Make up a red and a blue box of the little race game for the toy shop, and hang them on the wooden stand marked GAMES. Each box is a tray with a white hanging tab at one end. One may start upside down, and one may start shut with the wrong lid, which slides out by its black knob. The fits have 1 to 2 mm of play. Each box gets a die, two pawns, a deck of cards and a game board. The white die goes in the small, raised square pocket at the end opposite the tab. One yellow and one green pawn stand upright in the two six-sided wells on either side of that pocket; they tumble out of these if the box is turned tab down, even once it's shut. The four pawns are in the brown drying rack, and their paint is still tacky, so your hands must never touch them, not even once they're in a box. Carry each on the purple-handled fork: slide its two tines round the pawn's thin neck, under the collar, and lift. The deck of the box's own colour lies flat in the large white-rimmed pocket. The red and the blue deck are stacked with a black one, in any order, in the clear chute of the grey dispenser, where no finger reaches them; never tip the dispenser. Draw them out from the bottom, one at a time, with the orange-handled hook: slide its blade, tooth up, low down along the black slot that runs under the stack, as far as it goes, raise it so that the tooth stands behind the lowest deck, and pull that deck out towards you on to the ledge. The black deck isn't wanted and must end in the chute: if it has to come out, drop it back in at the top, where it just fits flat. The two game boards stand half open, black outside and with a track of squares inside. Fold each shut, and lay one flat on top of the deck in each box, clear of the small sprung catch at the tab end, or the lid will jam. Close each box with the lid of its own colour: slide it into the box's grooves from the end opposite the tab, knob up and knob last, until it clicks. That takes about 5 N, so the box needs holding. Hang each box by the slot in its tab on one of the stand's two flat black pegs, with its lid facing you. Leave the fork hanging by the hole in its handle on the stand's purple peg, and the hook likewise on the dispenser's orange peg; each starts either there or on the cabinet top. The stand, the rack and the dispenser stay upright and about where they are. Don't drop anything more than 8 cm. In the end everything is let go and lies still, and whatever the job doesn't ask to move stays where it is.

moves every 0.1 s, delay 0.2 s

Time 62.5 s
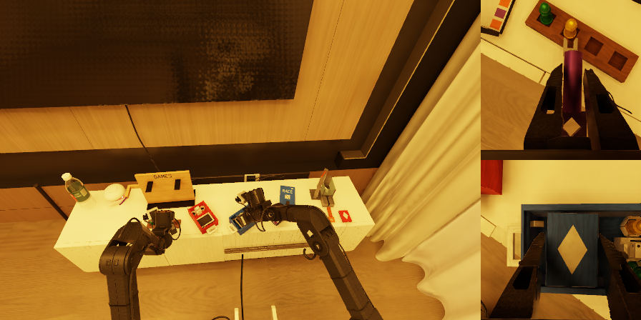C545 R503730383457578545579508560042 L417728367465570562587499549015

R498498500
R498499499
R498499499
hold
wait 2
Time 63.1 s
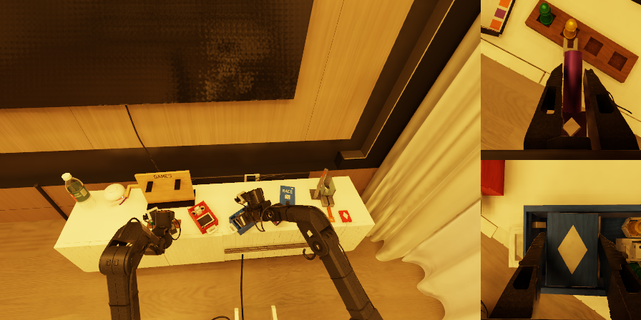C545 R503730383457578546579508560042 L417728367465570562587499549015

hold
R504506500 L497502503
R508512501500499501490 L495503506
R508519499 L494503507
R508523499 L495502507
R505518499 L496501507
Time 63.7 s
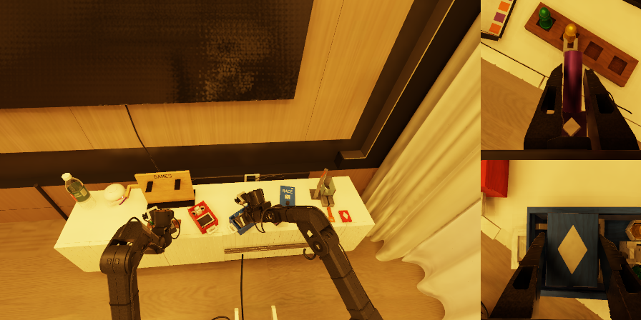C545 R503731383455577546579509561042 L416729369465570562587499549015

R503515498 L495501507
R502511499 L496501504
R502509500 L498501501
R503507502 L499495499501500500490
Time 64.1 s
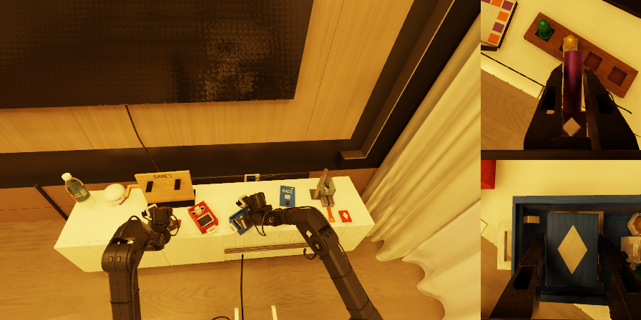C545 R504736382455577546579509561042 L414729371465570563587499549015

R503505504499500499490 L499489498502500500490
R503504505 L500482498
R502502506 L500477500502500500490
R502501504503500499490 L501471500
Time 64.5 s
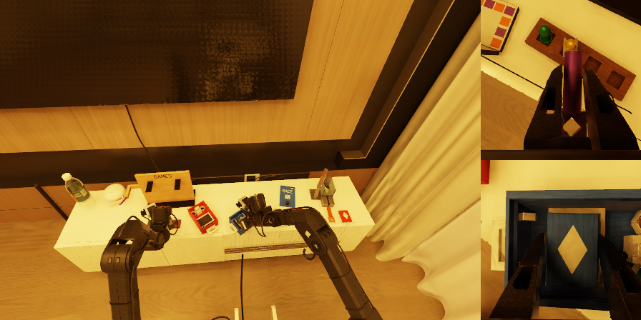C545 R504738382456577545579509561042 L414726372465569564587498550015

R501500502505500498490 L502466501
R501501500505500498490 L522476509501498500490
R501503498504499498490 L541490515500497500490
R501504497503500498490 L557500518498499499490
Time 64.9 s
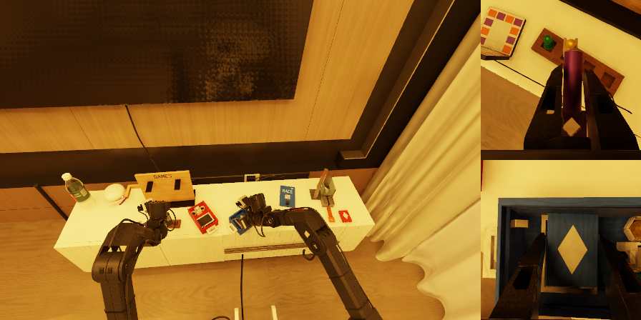C545 R504738385457575549579506561042 L415716372464568564586498551015

R501504497503500498490 L557499518498499499490
R501504497 L556495520499498499490
R501503497 L555495520500498500490
R501502498 L546499517
